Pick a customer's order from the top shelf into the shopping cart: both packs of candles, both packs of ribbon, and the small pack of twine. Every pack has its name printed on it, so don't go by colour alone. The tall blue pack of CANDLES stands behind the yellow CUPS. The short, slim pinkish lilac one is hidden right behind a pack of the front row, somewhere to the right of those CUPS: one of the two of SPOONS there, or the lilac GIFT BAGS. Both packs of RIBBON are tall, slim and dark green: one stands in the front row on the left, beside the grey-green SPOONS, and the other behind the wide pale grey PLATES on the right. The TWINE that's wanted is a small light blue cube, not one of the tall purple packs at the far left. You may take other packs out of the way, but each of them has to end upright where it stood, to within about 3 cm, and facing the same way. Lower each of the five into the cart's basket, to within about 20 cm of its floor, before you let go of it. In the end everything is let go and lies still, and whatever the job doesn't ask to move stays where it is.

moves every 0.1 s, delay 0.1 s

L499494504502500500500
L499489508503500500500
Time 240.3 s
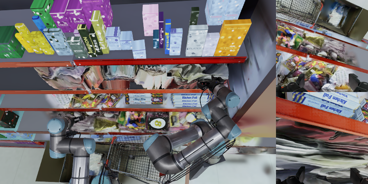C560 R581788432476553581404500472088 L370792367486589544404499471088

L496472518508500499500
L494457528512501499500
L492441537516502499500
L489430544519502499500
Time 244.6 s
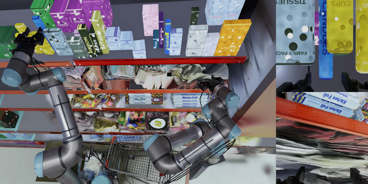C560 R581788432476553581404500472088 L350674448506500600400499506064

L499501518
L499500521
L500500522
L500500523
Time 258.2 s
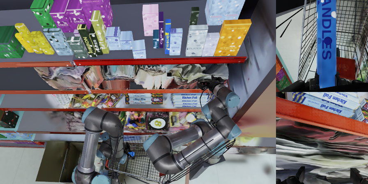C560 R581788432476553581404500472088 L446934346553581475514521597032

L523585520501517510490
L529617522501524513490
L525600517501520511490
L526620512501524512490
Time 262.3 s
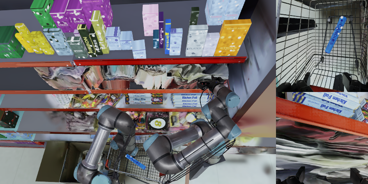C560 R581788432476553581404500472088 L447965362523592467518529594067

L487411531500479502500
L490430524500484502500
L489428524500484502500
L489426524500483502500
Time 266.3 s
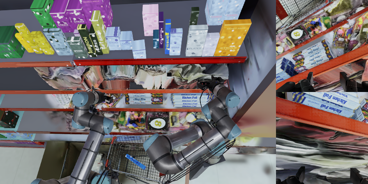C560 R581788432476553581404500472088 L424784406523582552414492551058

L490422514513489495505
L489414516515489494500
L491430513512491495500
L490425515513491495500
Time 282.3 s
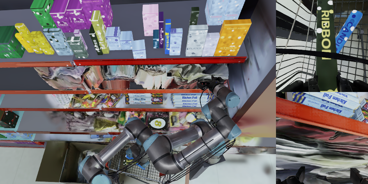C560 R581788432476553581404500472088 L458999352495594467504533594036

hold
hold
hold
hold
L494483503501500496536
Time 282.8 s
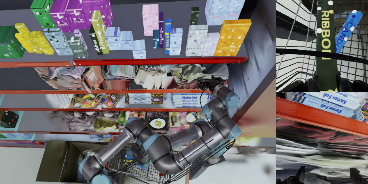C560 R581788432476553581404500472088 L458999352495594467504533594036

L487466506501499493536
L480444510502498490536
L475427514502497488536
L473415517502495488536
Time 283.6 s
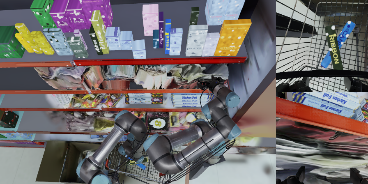C560 R581788432476553581404500472088 L450999357508595469504531595071

L484433515501494494500
L483429516501492495500
L483425517500491496500
L481417519500489497500
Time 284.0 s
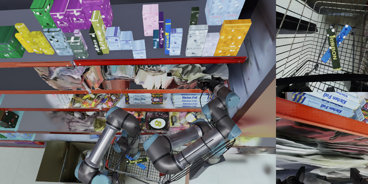C560 R581788432476553581404500472088 L446981361515594470500530595071

L485433515500491498500
L484429516500490498500
L484425517500489499500
L483417520499487499500
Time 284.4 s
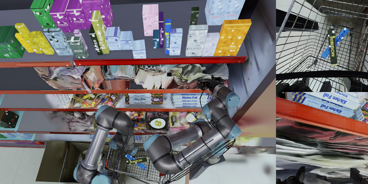C560 R581788432476553581404500472088 L442964365519594472493530595071

L486433516499489500500
L486428517499488500500
L486425517500487501500
L485416519500485502500
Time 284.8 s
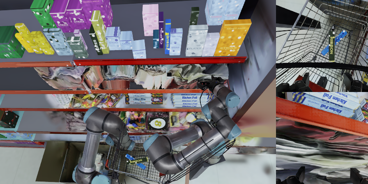C560 R581788432476553581404500472088 L439946370522594473483531594071

L488432515501488501500
L487428516501487502500
L487425517502486502500
L486416519502485503500
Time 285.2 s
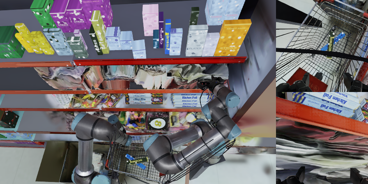C560 R581788432476553581404500472088 L436928374523594476473530591071

L489432515502488502500
L489428517503487502500
L488424518504486503500
L488415519505485503500
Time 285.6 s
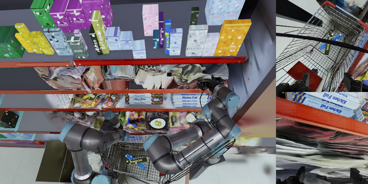C560 R581788432476553581404500472088 L433910378524595480462528588071

L490432516504488502500
L490427516505488502500
L490423516507487502494
L489414518508486502494
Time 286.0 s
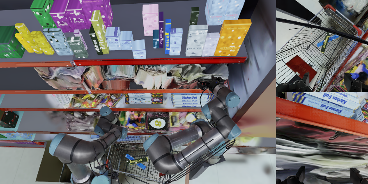C560 R581788432476553581404500472088 L431893383524596487452524585071

L491431514507489502492
L490427515508488502490
L490423515510488502495
L489414517511487501500
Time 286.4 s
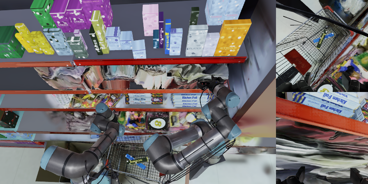C560 R581788432476553581404500472088 L429874387523597495443518580065

L492431513510489501500
L491426513510489501500
L491422514511488500500
L490414515513487500500
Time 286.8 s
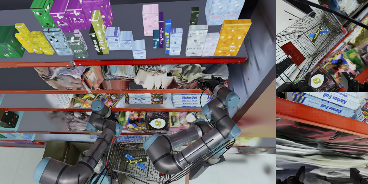C560 R581788432476553581404500472088 L427856390522597506436510576064

L492430512511490500495
L491426512512490500495
L490422513512489500495
L489413514514488499490
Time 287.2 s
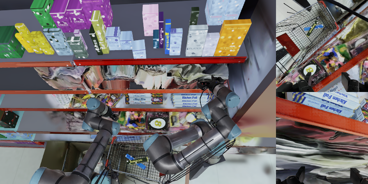C560 R581788432476553581404500472088 L425838394521596517429503570063

L491430512511491499500
L491426512512490499500
L490422512513490499500
L488413514515489499500
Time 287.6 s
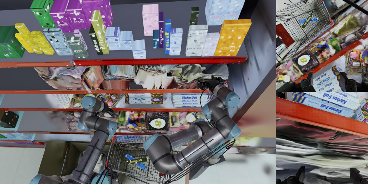C560 R581788432476553581404500472088 L422820397520594528423497564055

L491430511512491499500
L490426511513491498500
L489422512513490498500
L488413514515489497500
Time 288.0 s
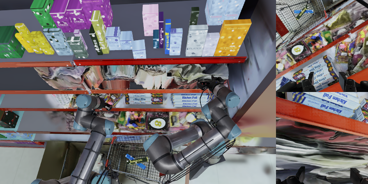C560 R581788432476553581404500472088 L420802400518590540418491556054

L490430511512491498500
L489426512513491498500
L489422513513491498500
L487413515515490497500
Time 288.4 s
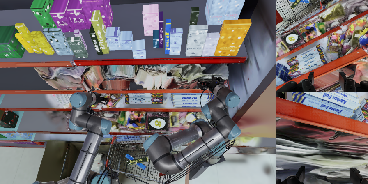C560 R581788432476553581404500472088 L417783403516585551413487548054

L490430513512492498500
L489426514513491497500
L488423516513491497500
L486415519515489497500
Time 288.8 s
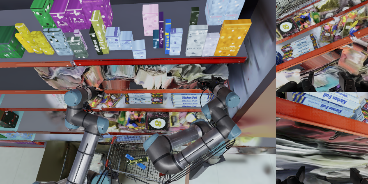C560 R581788432476553581404500472088 L415765407513578561410484540054

L485408522516489497500
L488428518513491498500
L488426520513491497500
L487424522514491497500
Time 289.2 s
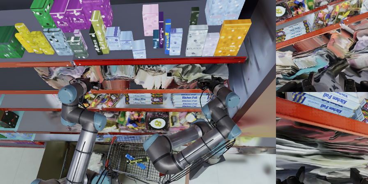C560 R581788432476553581404500472088 L411745411510570571406482530054

L486417527515489497500
L489433522512491497500
L488430525513491497500
L487427530513490497500
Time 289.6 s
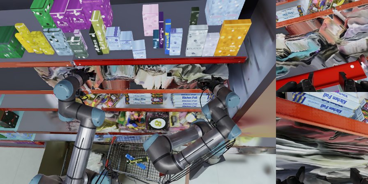C560 R581788432476553581404500472088 L408727417505561579404482520054

L486420536515489497500
L488436530512491498500
L487435535513490498500
L486433540514489498500
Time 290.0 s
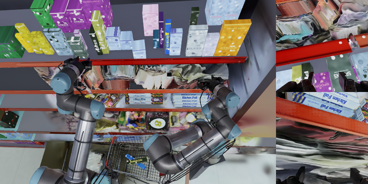C560 R581788432476553581404500472088 L406709424500552585402483511054

L485429550515488497500
L484426559517486497500
L487444548513489498500
L486449555514488498500
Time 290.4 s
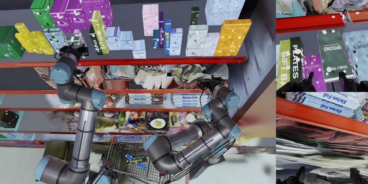C560 R581788432476553581404500472088 L403693435493541591401484499054

L486453561514488498500
L488464550511490499500
L491475537508493499500
L495486522505496499500
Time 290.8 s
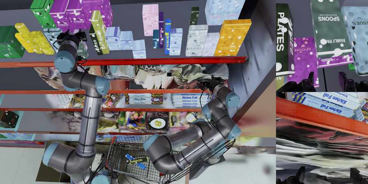C560 R581788432476553581404500472088 L400681448485531594402486488054

L497494512502498500500
L498498506
L499499503
hold
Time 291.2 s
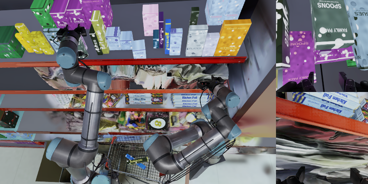C560 R581788432476553581404500472088 L399679452482529594402487485054

hold
hold
hold
hold
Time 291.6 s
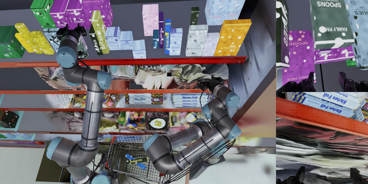C560 R581788432476553581404500472088 L399679452482529594402487485054

L500504502499501498500
L499507504498501497500
L499511506497502496500
L499513509496503495500
L498514510495503495500
L498515511495503495500
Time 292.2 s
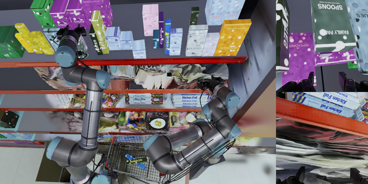C560 R581788432476553581404500472088 L399681454484532594401489487054

L498516511494503496500
L498516512494503496500
L498516512493502498500
L499516512493502499500
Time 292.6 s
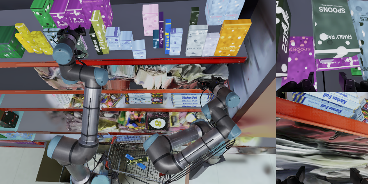C560 R581788432476553581404500472088 L398685456488537592401492490054

L499515512492502500500
L499515512492502500500
L499515512492502501500
L499515511492502501500
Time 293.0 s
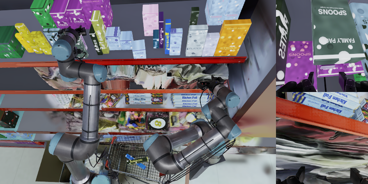C560 R581788432476553581404500472088 L398688459489542590401492492054

L499514511493502501500
L499514510493501501500
L499510508495501501500
L500507505496501501500
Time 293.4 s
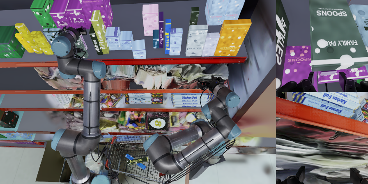C560 R581788432476553581404500472088 L397692462490548587401490494054

L500504503498500501460
L500502502499500500460
L501501501500500500460
hold
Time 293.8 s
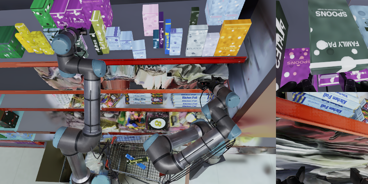C560 R581788432476553581404500472088 L397693463490550586401489494050

L500500501500500500460
L500500500500500500470
L500499500500500500478
L500500500500500500478
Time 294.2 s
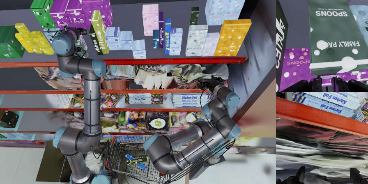C560 R581788432476553581404500472088 L397693463490550586401489494022

L500500500500500500478
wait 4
L501492497503501500490
L501484494505502499490
L503469488511504499490
